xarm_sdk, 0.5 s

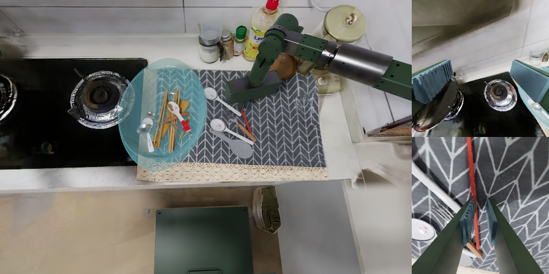R 541 -149 23, 0 0 -100, 24 -97 0, 17. L 458 377 419, 93 2 -36, -10 -95 -31, 86. Camera 226 19 682, 29 -4 -96, -3 -100 3
right.set_servo_cartesian([541.1, -149.1, 22.6, 179.9, 0.2, 13.9])
right.set_gripper_position(173)
left.set_servo_cartesian([458.0, 376.7, 419.0, -139.5, -61.7, -43.0])
left.set_gripper_position(850)

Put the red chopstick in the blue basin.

right.set_servo_cartesian([541.6, -141.3, 23.4, 179.9, 0.1, 16.4])
right.set_gripper_position(178)
left.set_servo_cartesian([458.3, 376.9, 419.1, -139.4, -61.8, -43.0])
